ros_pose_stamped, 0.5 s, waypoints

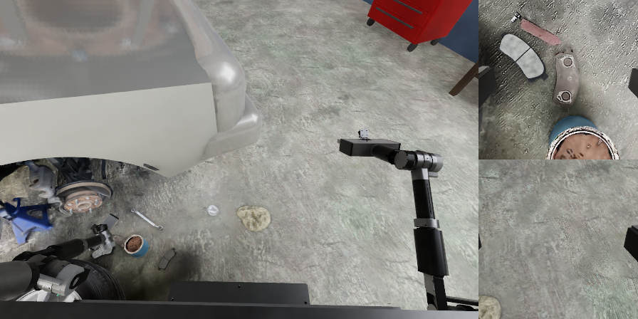R 716 -419 657, 76 0 -65, 0 -100 0, 82. L 484 660 214, 20 45 -87, 91 -41 0, 77. Base. Camera 149 -2 1324, 58 1 -81, 2 -100 0
right_pose: {position: {x: 0.7164, y: -0.4188, z: 0.6574}, orientation: {x: 0.908, y: 0.003, z: 0.418, w: 0.001}}
right_gripper: {position: 0.0820}
left_pose: {position: {x: 0.4841, y: 0.6598, z: 0.2142}, orientation: {x: -0.810, y: -0.528, z: -0.215, w: 0.137}}
left_gripper: {position: 0.0766}
base: {forward: 0.0000, left: 0.0000, turn_left: 0.000}

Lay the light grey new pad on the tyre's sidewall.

right_pose: {position: {x: 0.7169, y: -0.4186, z: 0.6564}, orientation: {x: 0.908, y: 0.003, z: 0.418, w: 0.001}}
left_pose: {position: {x: 0.4751, y: 0.6742, z: 0.1911}, orientation: {x: -0.776, y: -0.565, z: -0.223, w: 0.171}}
left_gripper: {position: 0.0763}
base: {forward: -0.0001, left: -0.0001, turn_left: 0.000}
